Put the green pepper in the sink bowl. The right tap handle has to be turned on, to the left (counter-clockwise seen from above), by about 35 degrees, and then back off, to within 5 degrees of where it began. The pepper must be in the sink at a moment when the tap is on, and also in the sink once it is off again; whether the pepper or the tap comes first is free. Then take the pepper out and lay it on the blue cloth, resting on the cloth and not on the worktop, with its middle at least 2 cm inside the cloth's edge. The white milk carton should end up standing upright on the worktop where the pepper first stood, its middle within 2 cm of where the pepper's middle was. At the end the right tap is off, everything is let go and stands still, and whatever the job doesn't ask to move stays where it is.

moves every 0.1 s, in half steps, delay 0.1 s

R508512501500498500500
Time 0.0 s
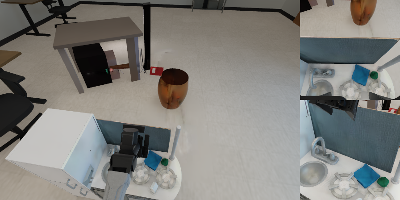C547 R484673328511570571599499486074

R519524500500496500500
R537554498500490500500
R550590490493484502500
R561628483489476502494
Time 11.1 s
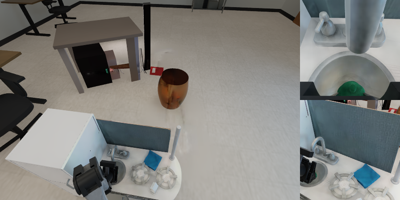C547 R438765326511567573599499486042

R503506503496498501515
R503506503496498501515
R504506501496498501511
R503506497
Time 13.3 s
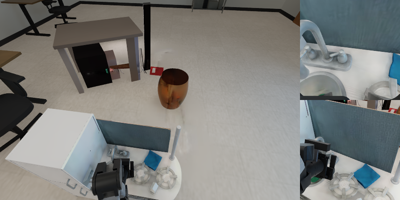C547 R463745331498552585600499503071

R469496574531440509500
R457502555523452508500
R460508535513462507500
R469504515507476505500
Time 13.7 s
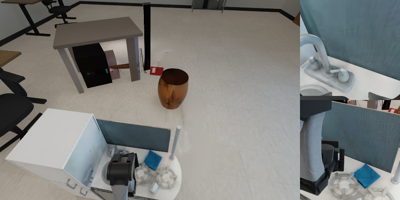C547 R462746343475539589596500527071

R481498506506486502500
R489494500504492501500
R494494500
R496494501
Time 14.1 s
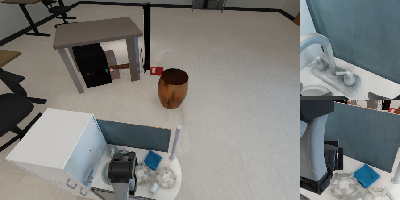C547 R460746345468537587594501534071

R497496501
R499496502
hold
hold
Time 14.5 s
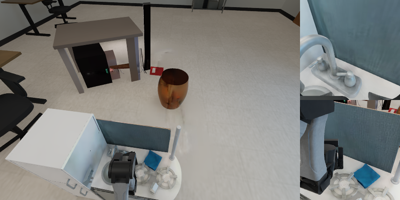C547 R459746345467536587594501535071

hold
R498504506500498500500
R493510513500494500500
R486518522500488500500
R481524529498484499500
R480528527498482499500
R480524527498482499500
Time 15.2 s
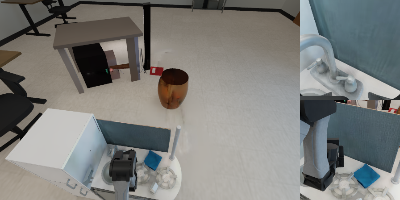C547 R457748349462535585591501540071

R484522522498484499500
R487518519498486499500
R490516516498488499500
R493516513498490499500
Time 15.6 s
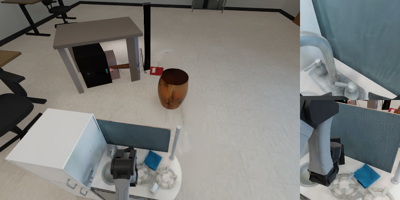C547 R455751354456536582588501547071

R495514509497492501500
R496512505497494501500
R497508501
R498508499
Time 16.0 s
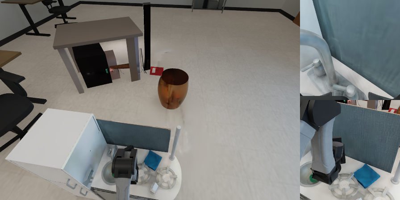C547 R455752356452535581586501551071

R498506499
R499508497
R499506497
R499506497
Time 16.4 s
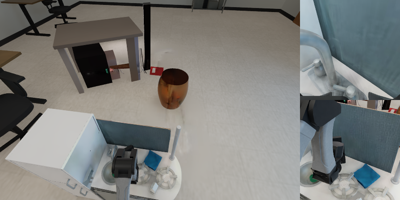C547 R454753356452535580586501551071

R501506498
hold
hold
hold
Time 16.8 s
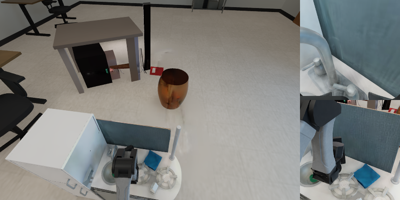C547 R454753355452536580586502551071

hold
hold
R501500503500500500460
R503500503500500500460
R501498503500500500460
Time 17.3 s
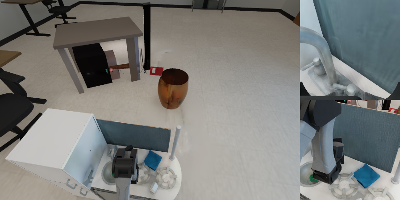C547 R454753355452536580586502551046

R502498501500500500481
R502498501500500500490
R502498501500500500491
R502498501500502500491
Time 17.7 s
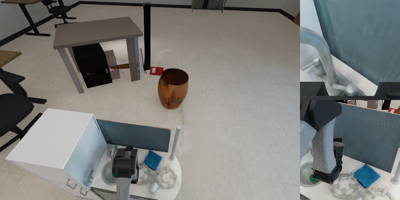C547 R454753356451536579585502552027

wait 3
R502498501500498500490
R502500501500494500490
R502500501500488500490
R500500500500482500490
R500500500500476500490
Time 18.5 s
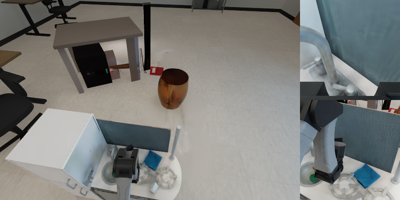C547 R454753356447536577583502556027

R500498500500472500490
R498498499500470500490
R498498499500468500490
R500498500500468500490
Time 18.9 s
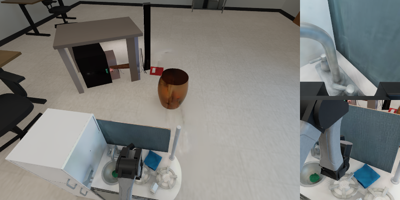C547 R454753355435536568573502568027

R500498500502468501490
R500498500503470499490
R500498500503470499490
R500498500503470499490
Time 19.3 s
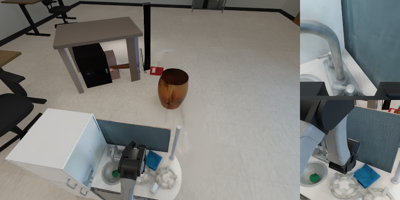C547 R454753355424535554559503581027

R499498502504470499490
R499498502504474499490
R499498502506476500490
R501498503506480502490
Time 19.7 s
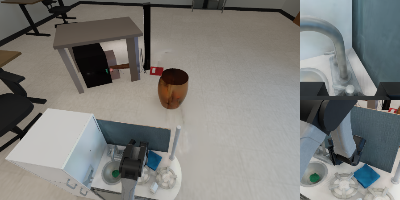C547 R454753355417537541545504589026

R499498502507484505490
R501498503507490505490
R499498502505494504490
R499498502505496504490
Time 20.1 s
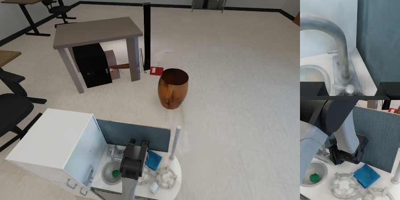C547 R454753355414537535539504592026

R499498502505496504490
R499498502505496504490
hold
hold
